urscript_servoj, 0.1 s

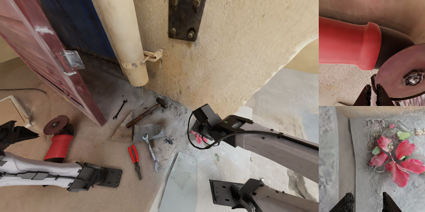R joints 36 83 47 -35 15 61, 266 -180 350, 40 -4 -92, -44 -88 -15, 31. L joints 76 105 96 -82 16 -43, 125 630 451, 26 -8 -96, 85 49 18, 8. Camera 55 1 849, 58 10 -81, 10 -99 -5
servoj([0.6205, 1.4462, 0.8134, -0.6107, 0.2635, 1.0607]) # right
rq_move(171) # right
servoj([1.3258, 1.8350, 1.6834, -1.4341, 0.2757, -0.7527]) # left
rq_move(232) # left

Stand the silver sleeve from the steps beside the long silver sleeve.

servoj([0.3391, 1.3053, 0.6606, -0.6898, 0.0744, 0.9199]) # right
rq_move(168) # right
servoj([1.2212, 1.8646, 1.7420, -1.3140, 0.0300, -0.6556]) # left
rq_move(146) # left
